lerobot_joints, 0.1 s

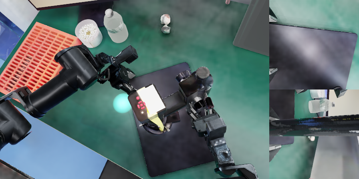R joints 0 -37 39 -86 -29 -15 9, 446 -120 76, 74 64 -21, 66 -75 0, 42. L joints -23 27 -36 -93 11 67 -42, 440 123 26, 14 -49 -86, -74 -63 24, 82. Camera 222 -145 850, 22 30 -93, 40 -90 -19
{"right_j1.pos": 0.0, "right_j2.pos": -37.0, "right_j3.pos": 38.5, "right_j4.pos": -86.2, "right_j5.pos": -28.6, "right_j6.pos": -15.1, "right_j7.pos": 9.3, "right_grip.pos": 40, "left_j1.pos": -22.7, "left_j2.pos": 27.0, "left_j3.pos": -35.5, "left_j4.pos": -92.7, "left_j5.pos": 10.5, "left_j6.pos": 66.6, "left_j7.pos": -41.7, "left_grip.pos": 77}

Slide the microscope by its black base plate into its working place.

{"right_j1.pos": 0.0, "right_j2.pos": -37.1, "right_j3.pos": 38.5, "right_j4.pos": -86.2, "right_j5.pos": -28.6, "right_j6.pos": -15.2, "right_j7.pos": 9.5, "right_grip.pos": 53, "left_j1.pos": -22.4, "left_j2.pos": 26.9, "left_j3.pos": -35.4, "left_j4.pos": -93.2, "left_j5.pos": 10.6, "left_j6.pos": 67.1, "left_j7.pos": -41.3, "left_grip.pos": 77}
